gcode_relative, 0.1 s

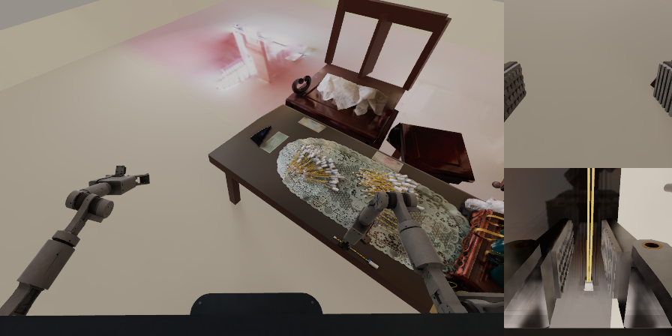R 395 -342 15, 1 0 -100, -76 66 0, 19. L 600 452 177, 72 3 -69, 1 -100 -2, 81. Base. Camera 64 2 912, 61 1 -79, 0 -100 -1

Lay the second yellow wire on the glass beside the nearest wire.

T1 G91 G1 X-2.0 Y-0.4 Z0.5 A0.0 B0.4 C0.0 S21.3
